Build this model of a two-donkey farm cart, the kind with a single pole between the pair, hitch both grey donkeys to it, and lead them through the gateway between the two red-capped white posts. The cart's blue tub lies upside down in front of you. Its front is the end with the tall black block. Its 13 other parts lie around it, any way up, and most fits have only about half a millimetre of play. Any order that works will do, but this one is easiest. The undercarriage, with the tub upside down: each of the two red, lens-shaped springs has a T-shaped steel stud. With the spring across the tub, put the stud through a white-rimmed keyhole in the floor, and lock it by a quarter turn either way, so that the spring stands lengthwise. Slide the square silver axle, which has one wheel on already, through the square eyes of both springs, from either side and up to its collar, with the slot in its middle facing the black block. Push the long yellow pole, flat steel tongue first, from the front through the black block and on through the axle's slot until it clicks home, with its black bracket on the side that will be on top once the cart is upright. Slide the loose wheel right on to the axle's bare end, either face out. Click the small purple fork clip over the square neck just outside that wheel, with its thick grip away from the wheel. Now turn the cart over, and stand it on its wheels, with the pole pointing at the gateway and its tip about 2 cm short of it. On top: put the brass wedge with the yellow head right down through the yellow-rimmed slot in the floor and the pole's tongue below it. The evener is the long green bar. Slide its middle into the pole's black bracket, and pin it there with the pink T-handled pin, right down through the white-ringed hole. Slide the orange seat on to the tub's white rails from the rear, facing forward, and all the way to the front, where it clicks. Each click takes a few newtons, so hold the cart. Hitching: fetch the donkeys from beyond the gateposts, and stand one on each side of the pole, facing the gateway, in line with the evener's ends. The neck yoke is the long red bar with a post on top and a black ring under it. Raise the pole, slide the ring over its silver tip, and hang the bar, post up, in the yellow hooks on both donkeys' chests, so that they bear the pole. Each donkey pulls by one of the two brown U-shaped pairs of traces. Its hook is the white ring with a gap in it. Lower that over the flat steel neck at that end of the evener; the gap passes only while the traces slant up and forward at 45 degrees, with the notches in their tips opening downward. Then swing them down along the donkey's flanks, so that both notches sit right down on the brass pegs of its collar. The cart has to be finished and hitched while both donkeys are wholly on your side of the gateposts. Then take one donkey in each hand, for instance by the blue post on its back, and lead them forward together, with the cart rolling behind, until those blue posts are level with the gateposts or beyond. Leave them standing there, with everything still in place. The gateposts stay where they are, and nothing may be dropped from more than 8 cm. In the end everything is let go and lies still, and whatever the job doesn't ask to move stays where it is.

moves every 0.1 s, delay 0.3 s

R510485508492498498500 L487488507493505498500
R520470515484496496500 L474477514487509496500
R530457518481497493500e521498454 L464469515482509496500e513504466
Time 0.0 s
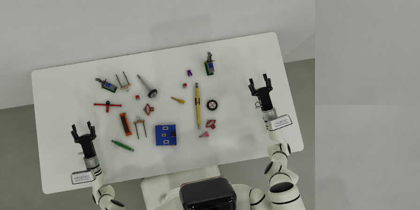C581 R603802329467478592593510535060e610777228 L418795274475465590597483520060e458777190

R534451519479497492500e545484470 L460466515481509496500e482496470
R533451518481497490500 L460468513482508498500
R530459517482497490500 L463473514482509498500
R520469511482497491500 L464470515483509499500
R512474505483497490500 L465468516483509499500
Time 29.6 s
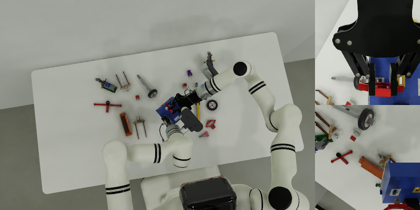C581 R511792290428560464565539435017e597737275 L507802281488590543563540433022e465716246

R497498498
hold
hold
hold
hold
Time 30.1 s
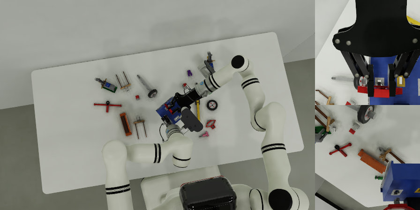C581 R510792290427555459566539436017e585736275 L507802281488590543563540433022e465716246

hold
hold
hold
R500501501499499500490
R500502501499498501490
R497502498499500500490
R499501499
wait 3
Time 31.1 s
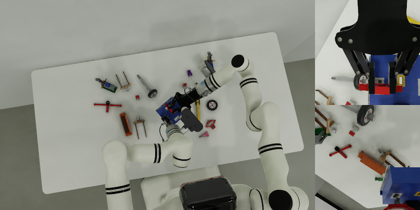C581 R510793290427555459566539435017e581735275 L507802281488590543563540433022e465716246

R501496498
R501491496
R502489497
R503489497
R505496499e527506499
R503500501
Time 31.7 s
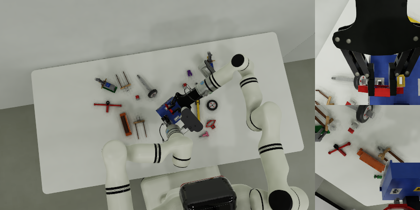C581 R510792289428554458566538436017e581734275 L507802281488590543563540433022e465716246

hold
hold
hold
hold
R500502501
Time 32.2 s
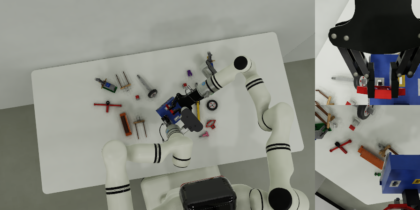C581 R511789289427554459566539436017e591736275 L507802281488590543563540433022e465716246

R500503500
R499503500500499501490
R499503500
R498502499
R498502499
R498503500
R498503500e480495500
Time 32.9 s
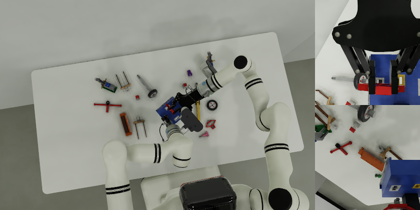C581 R511790289427554459566540436017e589736275 L507802281488590543563540433022e465716246

R498502500500498500490e479494500
R498502500e478494500
R497502499
R498502499
R499503500
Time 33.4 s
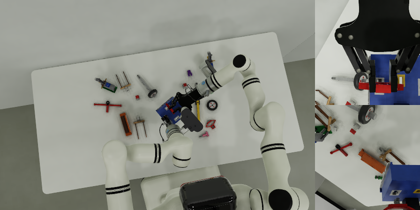C581 R511792290427554458566540436017e584735275 L507802281488590543563540433022e465716246

R498503500
R498504500500500500490
R499502500
hold
hold
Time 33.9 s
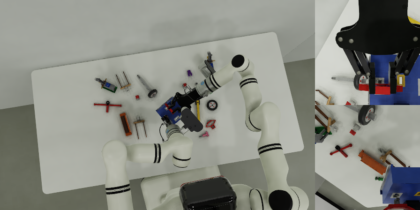C581 R510793290427554459566540436017e580735275 L507802281488590543563540433022e465716246

hold
R501497498
R502492497
R502489496
R501489497499499500490
R501493497501501500490e453479493
R501497498e450480492
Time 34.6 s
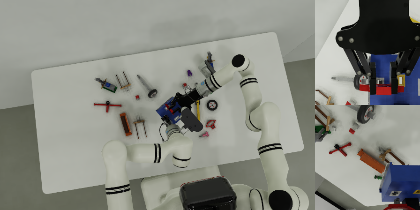C581 R511792290427554458566540436017e581735275 L507802281488590543563540433022e465716246

R504500500e432474492
R502502501e422462495
R501502500e426453498
R500503497e435447502
R500503494497501499490e446444504
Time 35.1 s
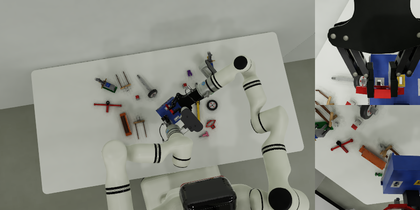C581 R511789289427555459566541438017e586741274 L507802281488590543563540433022e465716246

R499502492496500499490e457444506
R498502490496500499490e468446507
R497501488496498500490e478451508
R496500487496497500490e487458507
R496498489498497500490e493467506
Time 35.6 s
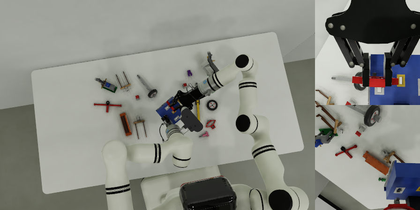C581 R512790292426556462564542436017e574740272 L507802281488590543563540433022e465716246

R496496492500497501490e495477504
R497496495
hold
hold
hold
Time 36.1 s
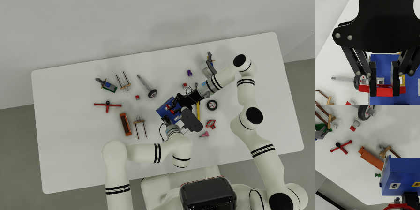C581 R511790289427554459566540436017e569730273 L507802281488590543563540433022e465716246

hold
R500499501e500500500
R500499503500501500490e501501500
R501499506500502500490e501501500
R503498509501503499490e502502500
R503497512501504499490e501503500
